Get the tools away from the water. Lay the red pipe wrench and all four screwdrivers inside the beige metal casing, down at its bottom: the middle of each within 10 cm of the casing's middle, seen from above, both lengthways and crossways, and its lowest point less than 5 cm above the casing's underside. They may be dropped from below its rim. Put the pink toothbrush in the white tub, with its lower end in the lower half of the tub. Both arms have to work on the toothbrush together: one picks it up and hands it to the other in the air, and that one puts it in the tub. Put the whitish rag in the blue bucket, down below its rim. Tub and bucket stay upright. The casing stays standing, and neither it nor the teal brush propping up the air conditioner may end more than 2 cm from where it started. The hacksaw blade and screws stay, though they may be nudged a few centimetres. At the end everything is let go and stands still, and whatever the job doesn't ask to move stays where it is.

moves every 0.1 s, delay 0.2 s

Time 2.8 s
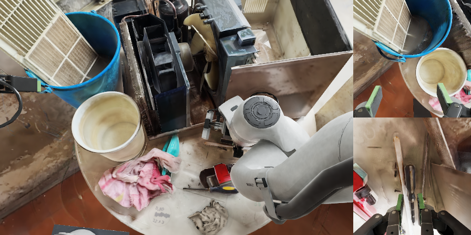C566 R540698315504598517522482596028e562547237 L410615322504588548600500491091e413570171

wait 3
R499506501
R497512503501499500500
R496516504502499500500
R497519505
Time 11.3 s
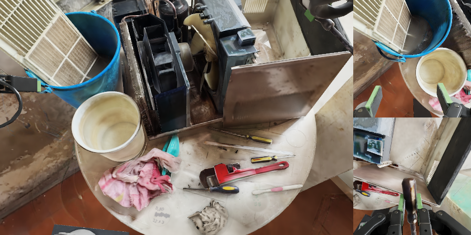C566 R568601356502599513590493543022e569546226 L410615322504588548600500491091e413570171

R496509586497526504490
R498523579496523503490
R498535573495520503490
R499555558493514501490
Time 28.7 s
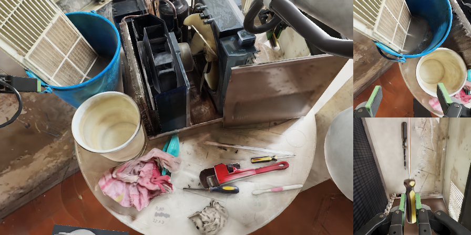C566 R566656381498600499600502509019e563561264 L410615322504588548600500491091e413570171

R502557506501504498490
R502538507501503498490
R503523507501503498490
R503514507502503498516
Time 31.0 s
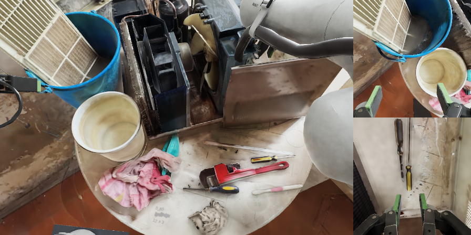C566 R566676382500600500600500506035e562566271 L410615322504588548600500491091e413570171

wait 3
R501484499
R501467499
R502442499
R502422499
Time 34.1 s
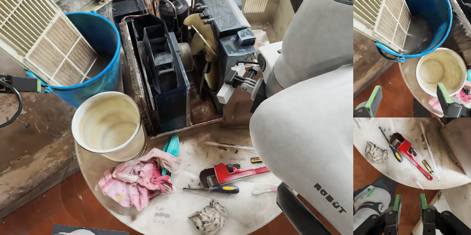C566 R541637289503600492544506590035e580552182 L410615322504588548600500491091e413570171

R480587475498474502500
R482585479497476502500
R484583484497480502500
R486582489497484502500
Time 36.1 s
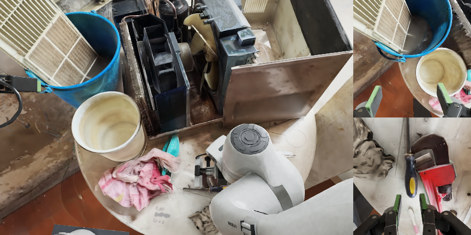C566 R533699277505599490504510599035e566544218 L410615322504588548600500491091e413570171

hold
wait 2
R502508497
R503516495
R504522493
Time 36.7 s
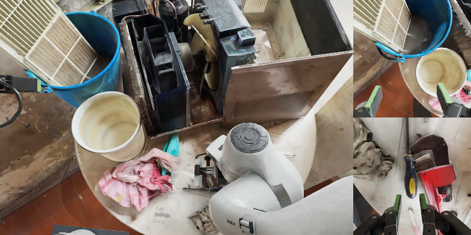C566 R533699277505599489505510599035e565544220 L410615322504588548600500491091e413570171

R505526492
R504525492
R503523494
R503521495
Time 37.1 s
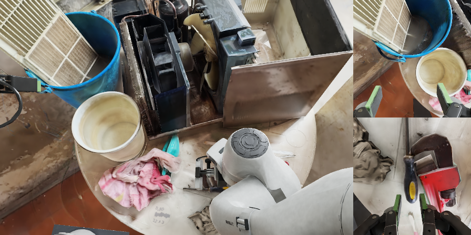C566 R533705276505599490505510599035e562545225 L410615322504588548600500491091e413570171

R503519495
R502514497
R501509499
R501505499500499500466
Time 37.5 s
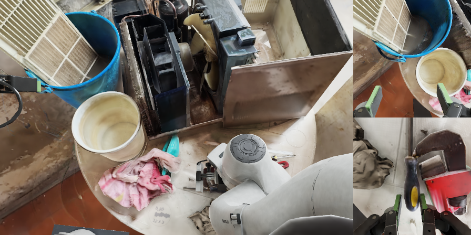C566 R534710275505599489505510599035e558546231 L410615322504588548600500491091e413570171

R500502500500499500466
R500500500500499500469
R500500500500499500472
R500500500500499500472
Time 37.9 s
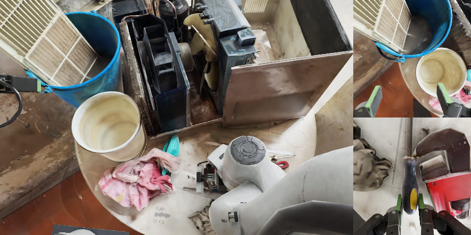C566 R534711275505599489504510599028e557546233 L410615322504588548600500491091e413570171

R500500500500500500472
hold
hold
hold
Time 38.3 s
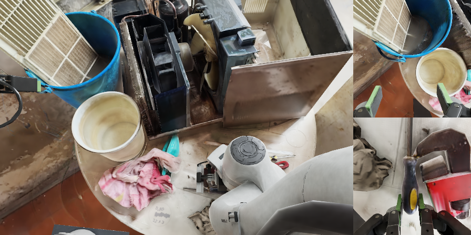C566 R534711275505599489504510599028e558546232 L410615322504588548600500491091e413570171

hold
R500491500
R500483500
R499470500
R499458500
R499446501
R500439502
R503451501
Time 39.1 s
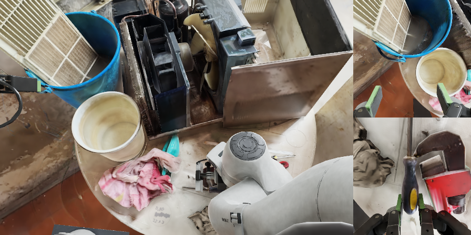C566 R533704276505599488504512599028e562545225 L410615322504588548600500491091e413570171

R505466499
R508482497
R510492496
R511497495500501497490
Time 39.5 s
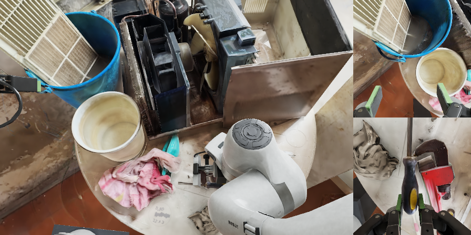C566 R531693277502599489503511599028e569544213 L410615322504588548600500491091e413570171

R511497496500501497490
R508497497
R505496499
R502497499
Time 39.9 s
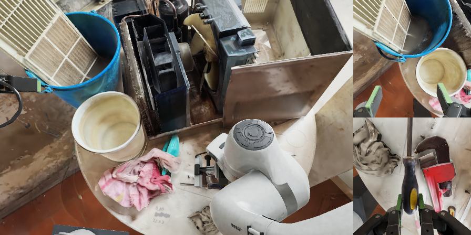C566 R533693276504599489503511599028e571544211 L410615322504588548600500491091e413570171

R501498500
hold
hold
hold
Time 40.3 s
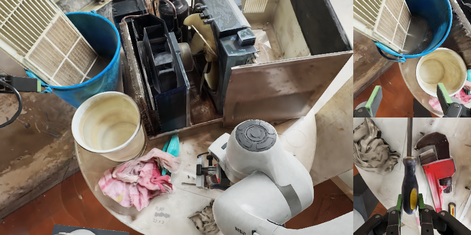C566 R534692276505599489504510599028e572544209 L410615322504588548600500491091e413570171

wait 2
R503485503
R508470506
R513444512
R517424517
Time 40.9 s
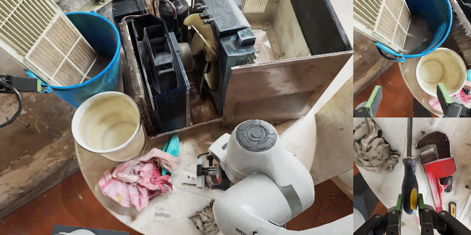C566 R535690275506599488504512599028e573545205 L410615322504588548600500491091e413570171

R520410520
R522405519502498503490
R522404518502498503490
R522406517501497503490
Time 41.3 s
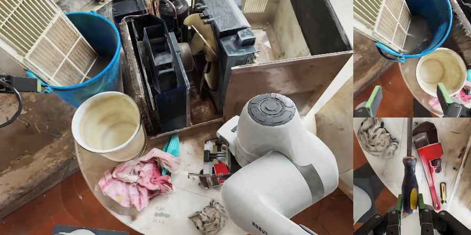C566 R541668280508599488507511599028e580549191 L410615322504588548600500491091e413570171

R521408518500497503490
R520409519499496503490
R520411524499498503490
R521413530499500503490
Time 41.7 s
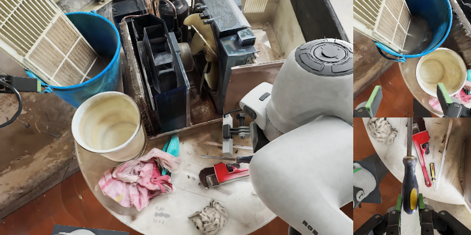C566 R548640284507599491507509599028e585554179 L410615322504588548600500491091e413570171

R522421544500506503490
R523429557500512503490
R523446575500519503490
R523461588500526503490
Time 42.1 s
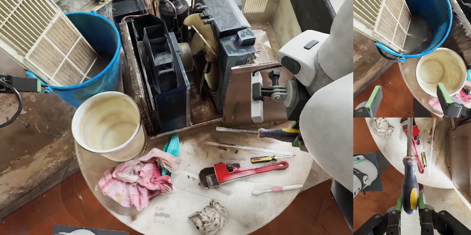C566 R556615292504600495514505599028e583553181 L410615322504588548600500491091e413570171

R520478598501532504490
R516489605502535504490
R509497610503537506490
R504500612504538506490
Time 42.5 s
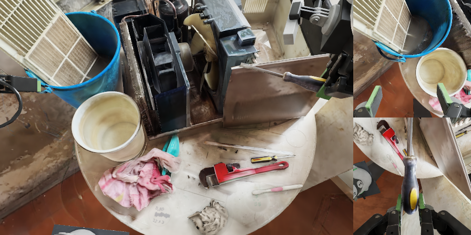C566 R567605314502600498543501590028e577547196 L410615322504588548600500491091e413570171

R499504613505538506490
R495507614506538506490
R490511613506538506490
R487514613506538506490
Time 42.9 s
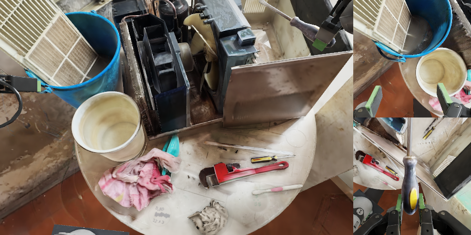C566 R571605341499600504575498566028e571545218 L410615322504588548600500491091e413570171

R486518613506538506490
R485521613507538505490
R487538602503532504490
R488555591499526502490
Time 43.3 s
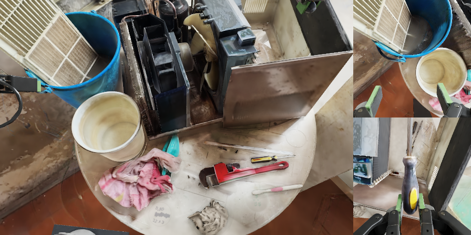C566 R570608365498599511593498536028e567547237 L410615322504588548600500491091e413570171

R490574568495515501490
R492587551492506501490
R494591536492500501490
R496589527493498501490
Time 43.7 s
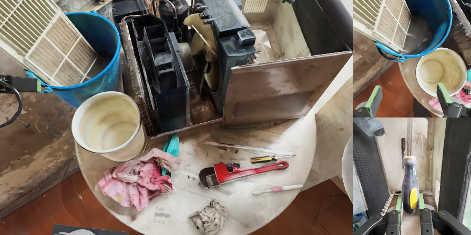C566 R569626386501600507599498511028e563558260 L410615322504588548600500491091e413570171

R498584521496496502490
R499580518498495502490
R501576515500494503490
R502576512501493503490
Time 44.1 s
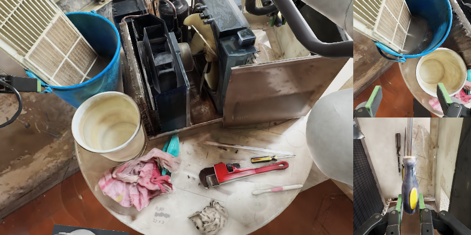C566 R571652390503600499599497510028e562567271 L410615322504588548600500491091e413570171

R500565509501493504490
R499555507502494504490
R496535506502495504490
R493520506502496503490
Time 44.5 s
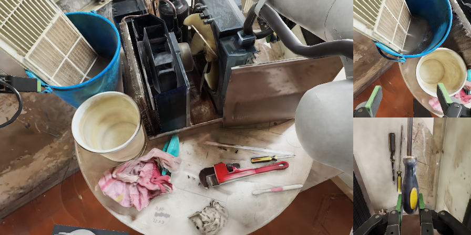C566 R573669392503600498599497513028e563572276 L410615322504588548600500491091e413570171

R491510505502497503516
R491507505502497503516
R491507505502497503516
R491507504502497503509
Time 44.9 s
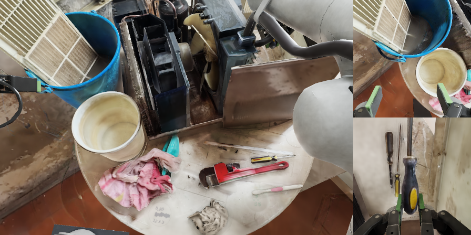C566 R574674392503600498599497514036e563574278 L410615322504588548600500491091e413570171

R493507503501497503500
R495507501
R498506501
R499504501
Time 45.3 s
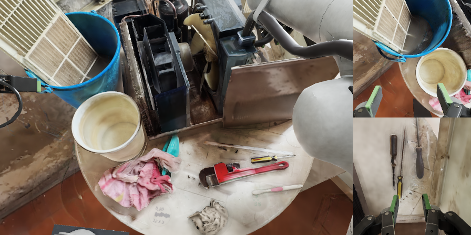C566 R572675393500600500599500517044e563574278 L410615322504588548600500491091e413570171

R500502501
hold
hold
hold
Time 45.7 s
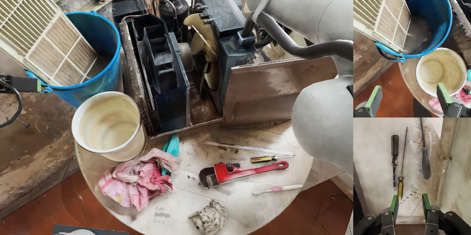C566 R572676393499600500598501517044e563574278 L410615322504588548600500491091e413570171

hold
hold
hold
R498483501500502499500
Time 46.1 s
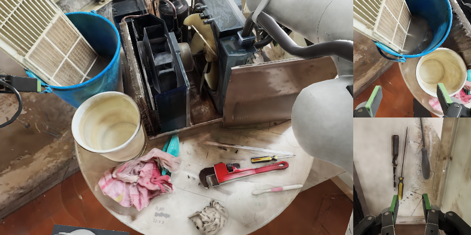C566 R572676393499600500598501517044e563574278 L410615322504588548600500491091e413570171

R495466500500504499500
R491441499500506499493
R488421494499508500493
R489407492500509500492
R491402490501509499500
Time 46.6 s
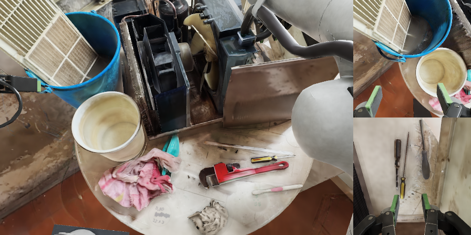C566 R569665395499600502599501515037e562572276 L410615322504588548600500491091e413570171

R496402488503508499500
R500405487505506498500
R503411475506508498500
R506416463506511498500
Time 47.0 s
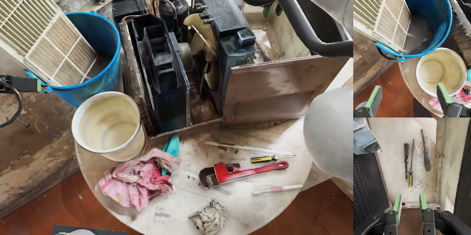C566 R565635394497600507599503510034e563565269 L410615322504588548600500491091e413570171

R506437438503517498500
R505456416500522498500
R503477398497526499500
R502489389496527500500
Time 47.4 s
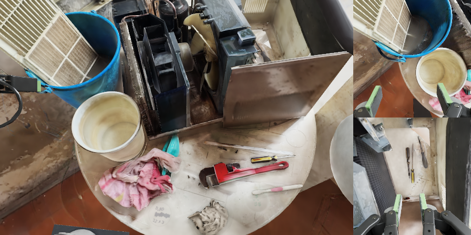C566 R565612386498599515600503498034e564555255 L410615322504588548600500491091e413570171

R502496385496528500500
R502498384497528500500
R502498384497528499500
R501498384498528499500
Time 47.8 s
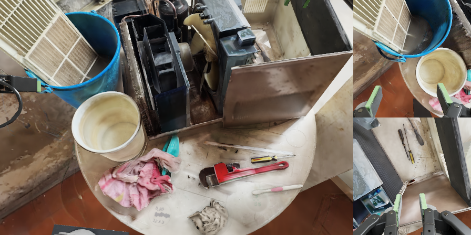C566 R564607358499599511596504472034e568546231 L410615322504588548600500491091e413570171

R501502386498530499500
R503507387498532498500
R504528396497535498500
R505546405497538497500
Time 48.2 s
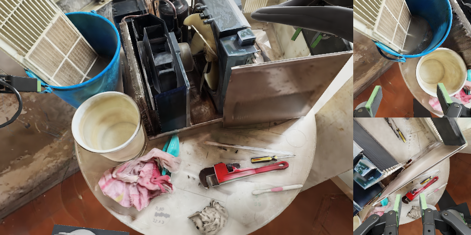C566 R562605329498600508584506446034e572545205 L410615322504588548600500491091e413570171

R505569428497538497500
R504585448498537498500
R502595470499534499500
R501599482498532499500
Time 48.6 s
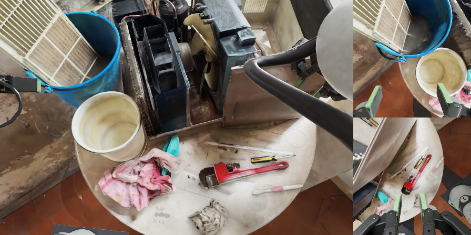C566 R561617308500600504564504423034e573549187 L410615322504588548600500491091e413570171

R500598489498531499500
R500597493498530499500
R500594496498527499500
R500592497497524500500
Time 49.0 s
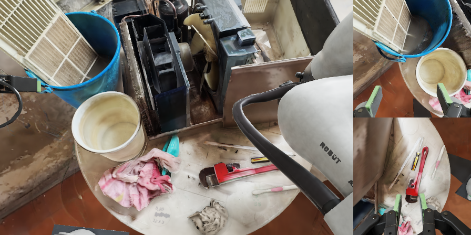C566 R560648303500600503535503406034e569549187 L410615322504588548600500491091e413570171

R501588497497520500500
R501586498497516499500
R501581498497512499500
R500578498497509499500
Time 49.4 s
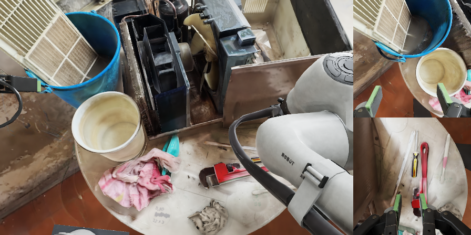C566 R559674302499600502516503401034e566545202 L410615322504588548600500491091e413570171

R500566499497506499500
R500556499498504499500
R500536499498503499500
R500521499
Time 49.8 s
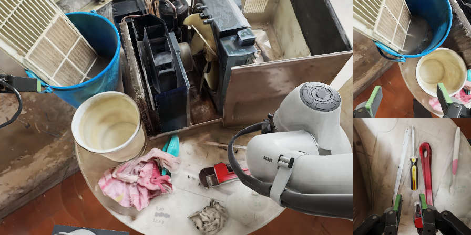C566 R559693302499600501510501401034e565544220 L410615322504588548600500491091e413570171

R500508500
R500502502
hold
hold
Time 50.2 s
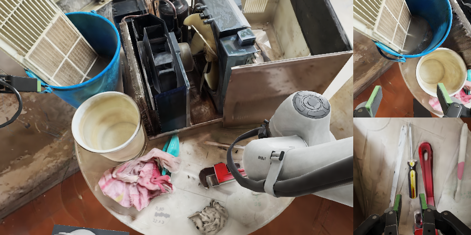C566 R559698302499600500509500400034e565545229 L410615322504588548600500491091e413570171

hold
hold
hold
hold
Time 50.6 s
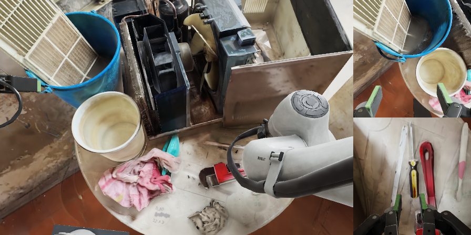C566 R559698302500600501508501400034e565545229 L410615322504588548600500491091e413570171

hold
hold
hold
hold
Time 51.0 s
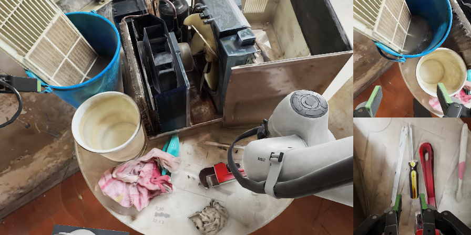C566 R559699302500600500508500400034e565545229 L410615322504588548600500491091e413570171

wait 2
R500508497500500500495
R500517495500500500495
R499523495
R499527495
R500526496
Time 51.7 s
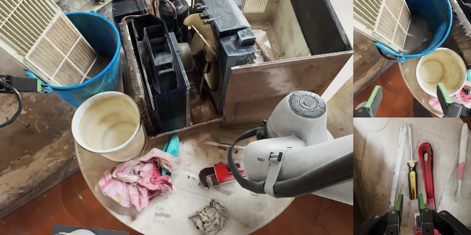C566 R559701301501600499508499400029e565546232 L410615322504588548600500491091e413570171

R500524498
R500521499
R501518501
R502512502
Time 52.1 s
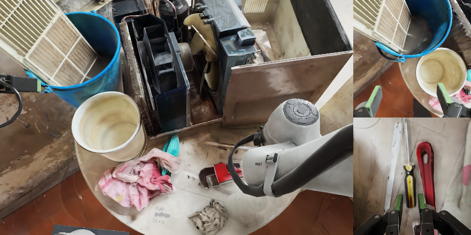C566 R559708300501600499509499400029e565548240 L410615322504588548600500491091e413570171

R502508502
R502505500501500500471
R502503499501500500471
R502502499501500500475
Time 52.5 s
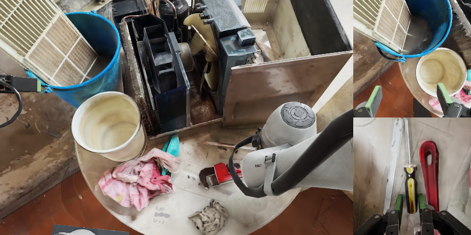C566 R559711300500600499509499400026e566549244 L410615322504588548600500491091e413570171

R502501500501500500480
R502502500501500500480
R501501499501500501480
R500501498
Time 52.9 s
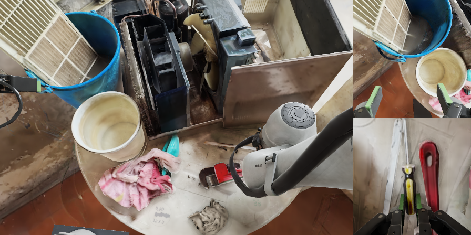C566 R559711301501600499509499400020e566549244 L410615322504588548600500491091e413570171

R499501498
R499501498
R499501498
R499493498
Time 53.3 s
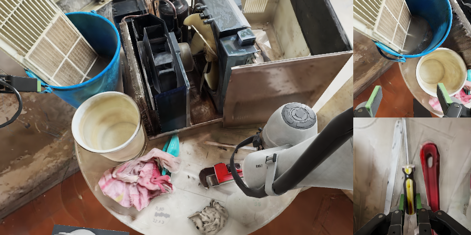C566 R559711301500600500508500400020e566549243 L410615322504588548600500491091e413570171

R499484498
R499471498
R500458497
R501445497
R501438496
R500450494
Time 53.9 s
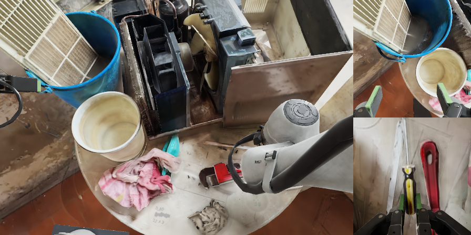C566 R559705302500600500507500400020e565547237 L410615322504588548600500491091e413570171

R499465492
R498481490
R498491489
R497495491
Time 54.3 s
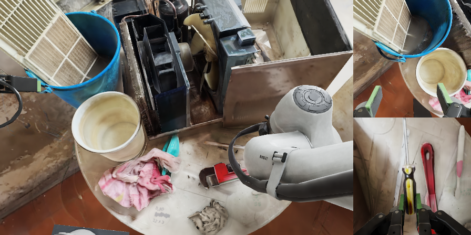C566 R560694302501600501507501400020e565544224 L410615322504588548600500491091e413570171

R497495492
R497494495
R499494497
R501496498
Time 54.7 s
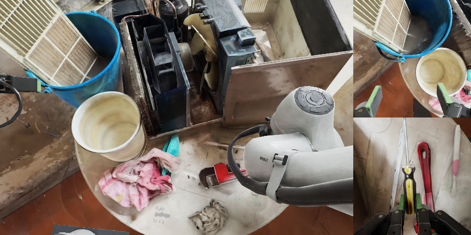C566 R559694301500600500508500400020e564544222 L410615322504588548600500491091e413570171

R502498499
hold
hold
hold
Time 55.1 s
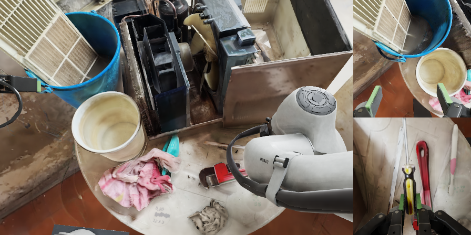C566 R559692300500600500509500400020e564544220 L410615322504588548600500491091e413570171

hold
R499501501
R499501501
R499501501
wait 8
R500500502
R500500502
R500500502
hold
